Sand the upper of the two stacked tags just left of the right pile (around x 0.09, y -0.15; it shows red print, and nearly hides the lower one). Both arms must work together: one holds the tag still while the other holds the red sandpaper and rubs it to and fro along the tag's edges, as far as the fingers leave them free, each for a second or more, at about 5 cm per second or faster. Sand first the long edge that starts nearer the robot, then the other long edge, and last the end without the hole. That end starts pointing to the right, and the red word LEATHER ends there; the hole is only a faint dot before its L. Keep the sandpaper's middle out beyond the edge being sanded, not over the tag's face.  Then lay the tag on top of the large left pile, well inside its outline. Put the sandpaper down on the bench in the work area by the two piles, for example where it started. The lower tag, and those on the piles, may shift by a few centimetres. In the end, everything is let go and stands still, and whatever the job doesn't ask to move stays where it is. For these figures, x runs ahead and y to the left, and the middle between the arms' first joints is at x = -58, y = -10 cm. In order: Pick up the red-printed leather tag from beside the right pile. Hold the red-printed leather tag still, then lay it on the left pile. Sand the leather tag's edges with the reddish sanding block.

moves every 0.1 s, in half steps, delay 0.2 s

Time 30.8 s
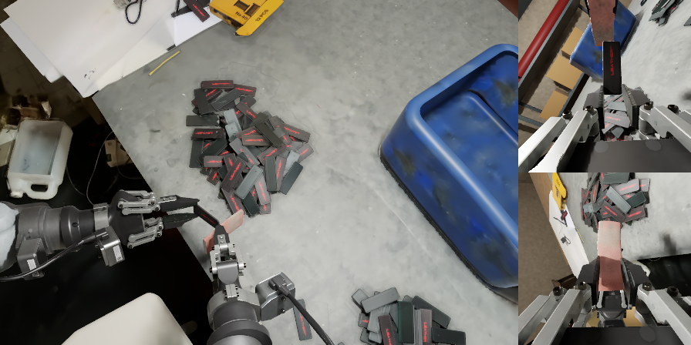C569 R486650282481562576502578437026e488635138 L476662296597514520502578438020e320619266

R492500504502504494490
R488504503501504496490
R487502508
R484500511
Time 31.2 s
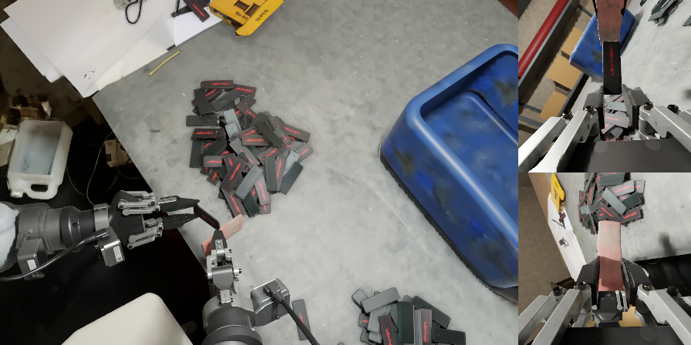C569 R486652281485562577503578437026e488637136 L476662295597514520502578438020e320619266

R486498512
R491494508
R496492505
R499492504
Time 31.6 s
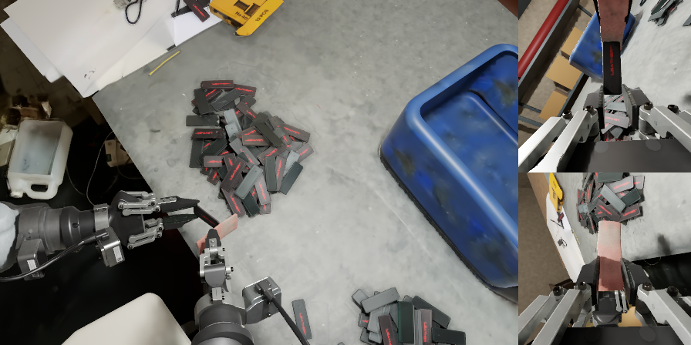C569 R484653282485563577503578437026e487637137 L476662295597514520502578438020e320619266

R499494504
R499492504
R499494504
R500496503
R500496503
hold
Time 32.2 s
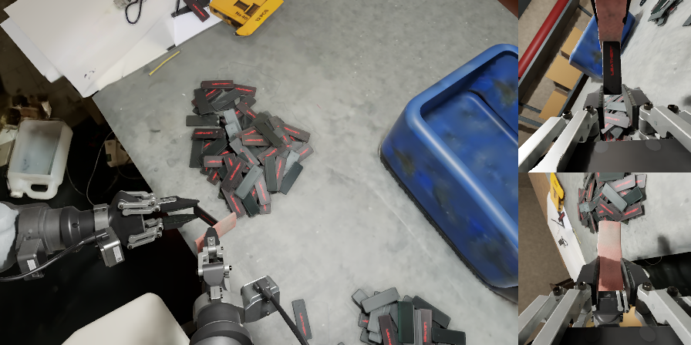C569 R483653283485562577503578438026e487637137 L476662295597514520502578438020e320619266

hold
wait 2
R499488512
R498476523
R497494508
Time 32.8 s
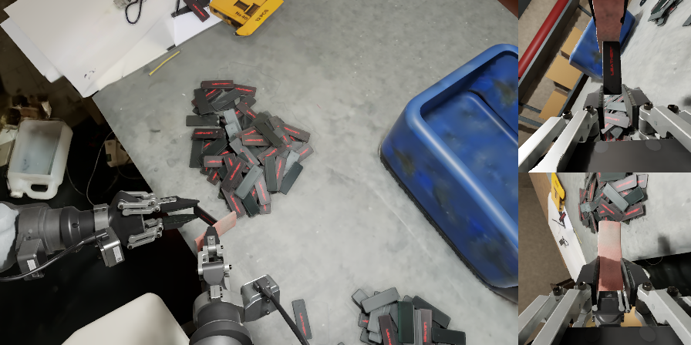C569 R483652283485562577503578438026e487637137 L476662295597514520502578438020e320619266

R498520486
R499540472
R497540470
R494512491
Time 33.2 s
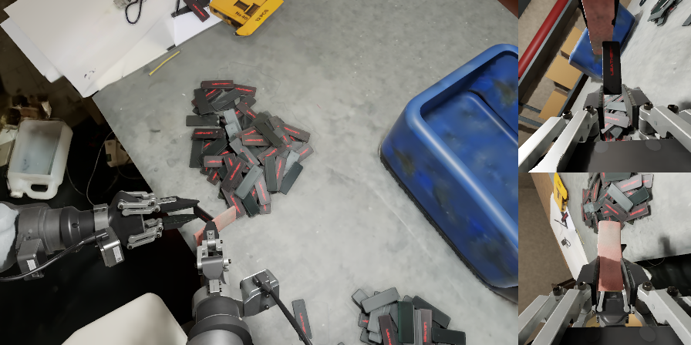C569 R483653283485561577502579438026e487637138 L476662295597514520502578438020e320619266

R496484512e509484512
R495466526e511474526
R497466528
R496498505
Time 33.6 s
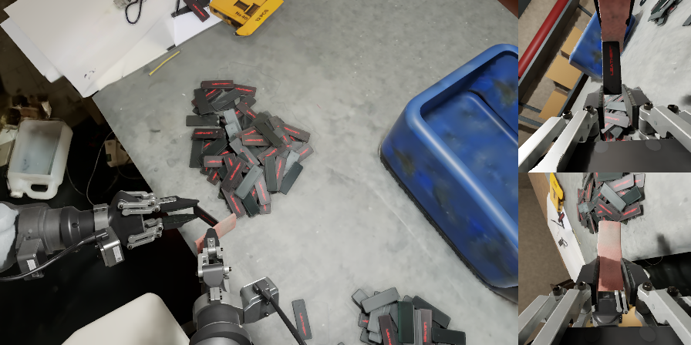C569 R483653283485562577502578438027e487637137 L476662295597514520502578438020e320619266

R496522485
R497540470
R497542468
R494514491
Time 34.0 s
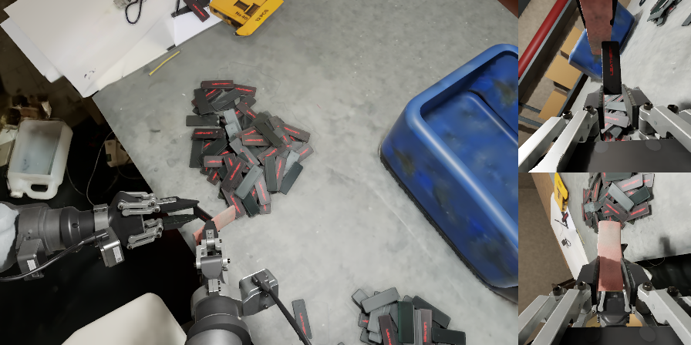C569 R483653283485561578502579438027e487636138 L476662295597514520501578438020e320619266

R495486514
R495466526
R492462527
R494490505
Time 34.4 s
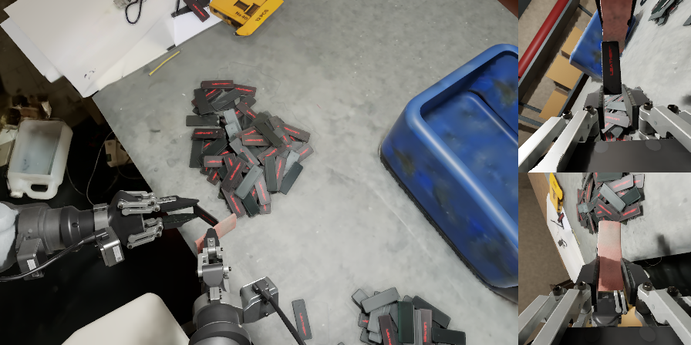C569 R483652284485562577503578438027e487637137 L476662296597514520502578438020e320619266

R495518486
R496538472
R496542469
R496514489
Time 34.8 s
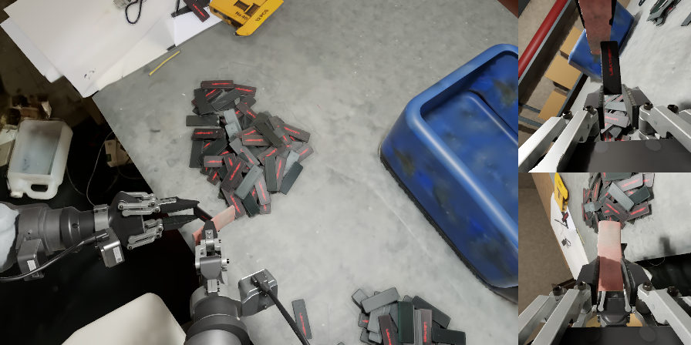C569 R483653283485561578502579438027e488636138 L476663295597514520501578438020e320619266

R494486511
R494468525
R491464528
R492490507 L500504497
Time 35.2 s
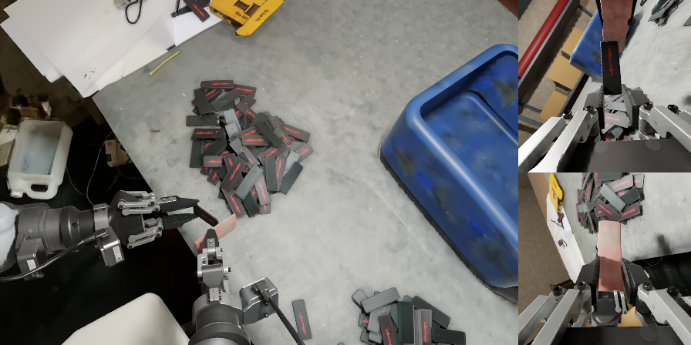C569 R483653283486562577503578438027e487637136 L476662296597514520502578438020e320619266

R492516487 L500504497
R495536474
R494540471
R494530478 L500496503
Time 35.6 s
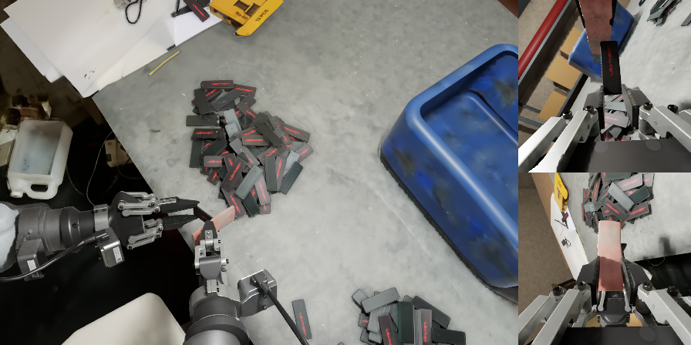C569 R483652283486561578502579439027e487636137 L476663295597514520501578438020e320619266

R493502500
R492480517
R493472522
R492472521 L500504497
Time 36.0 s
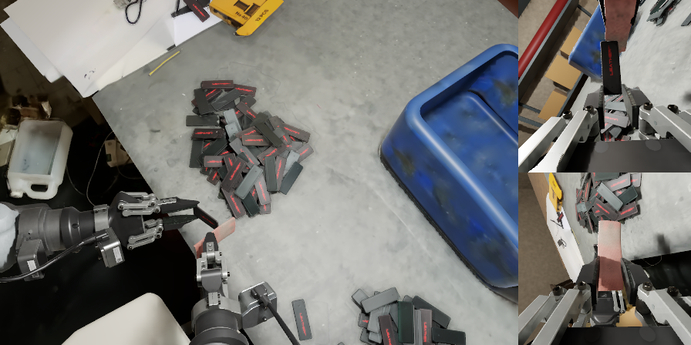C569 R483654282486562577502578438027e487637136 L476662296597514520502578438020e320619266

R493482512 L501504496
R492492507 L501504496
R493498502 L500502497
R494498501
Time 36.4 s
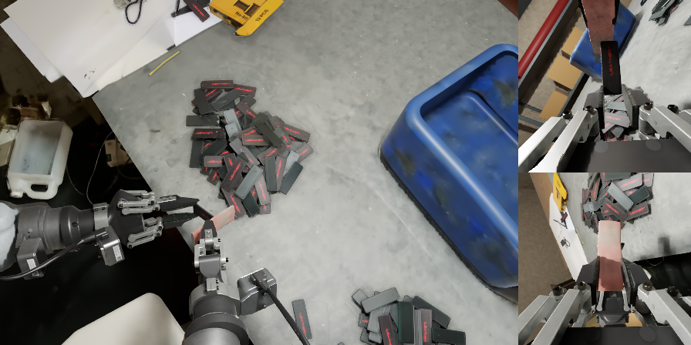C569 R483651285486562577503578438027e488635139 L476662296597514520502578438020e320619266

R500500500
hold
hold
hold
hold
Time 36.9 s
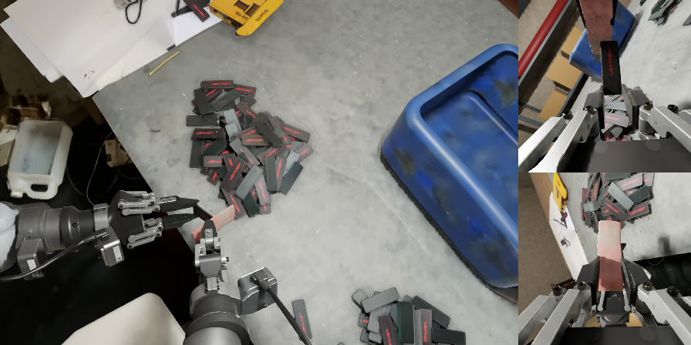C569 R483651285485562577503578438027e488634138 L476662295597514520502578438020e321618266

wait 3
R515508484496496485490 L505498516491496508490
R530516467492490471490 L510498533482494517490
R534528461489488464490 L510488550481492518490
R531534466489488464490 L508488556484490518490
R523542470489486464490 L505494556483490520490
R523542472489486464490 L508494553481492518490
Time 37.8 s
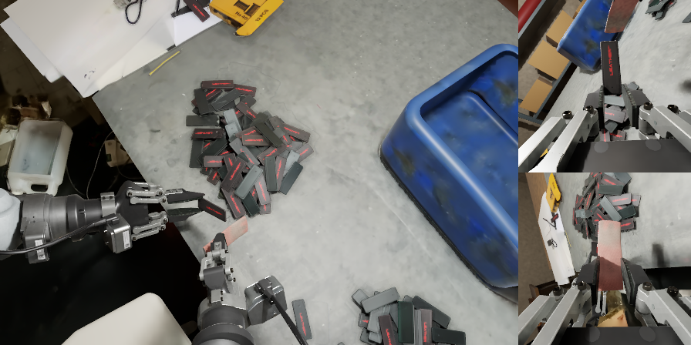C569 R488654280492567573522573435027e491632136 L478663299594528520495570428020e322617267

R522544474490486467490 L508494553482490517490
R520544477491486466490 L506498555481490518490
R518544479489488464490 L506500549481490518490
R514544481489488464490 L505498554481490518490
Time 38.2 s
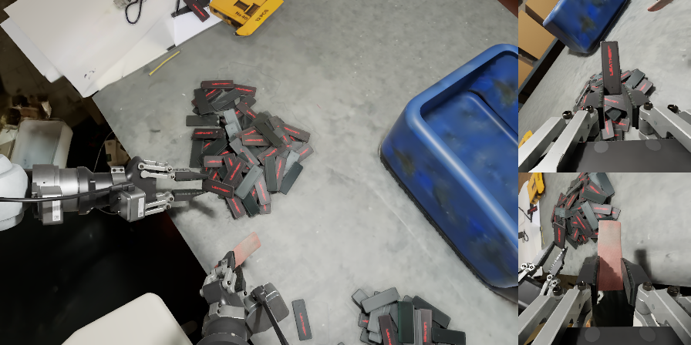C569 R493663274504573568548558434027e494629132 L480665308587546518488555418020e328615270

R515540484491486466490 L506500549481490518490
R516542482490486467490 L504502551481490518490e549502512
R515540484488488466490 L505506546481490518490e552500511
R512538487489488464490 L504504548480490517490
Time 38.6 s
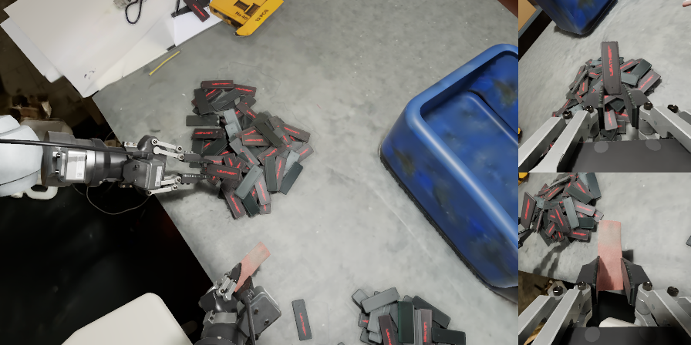C569 R495670272515575565564543436027e495628131 L481666314579559516486543411020e335614272

R508538489491486466490 L504504545480490517490
R504538491490486467490 L501508546480488520490
R507536490489486464490 L502512541480490520490
R506532495491486466490 L503510540481490518490
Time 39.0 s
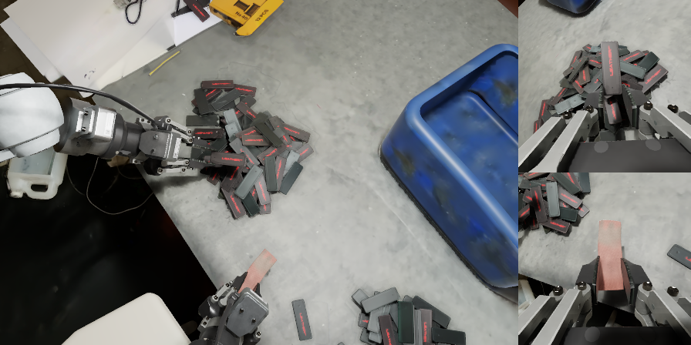C569 R498677269527574561578521441027e496627131 L482668320570571509485527405020e346613275

R501522496494492481490 L499506534489492512490
R501518498496496489490e506486509 L500506527490492510490
R507516500497498490490e506484509 L498510523488492513490
R506518499497498490490 L500508523488494513490e549470504
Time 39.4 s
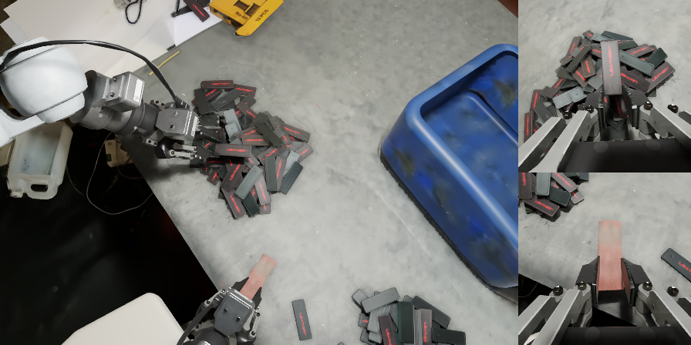C569 R499682268536572560584503446027e496626133 L483669324562579503487515402020e358609276

R504514498 L498504523494494508490
R503512500 L494506525494494508490
R504514501 L497510518490494510490
R504518501 L501510518489492512490
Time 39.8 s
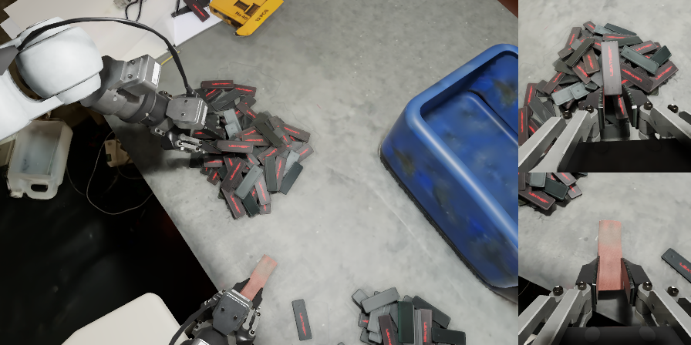C569 R499685269538571560585499447027e496624134 L483671327555583498488506401020e367605276

R503516500 L497508520490492510490
R503510500e503492502 L494504518495494506490
R501504498e503490502 L494500515
R503500500 L496500509
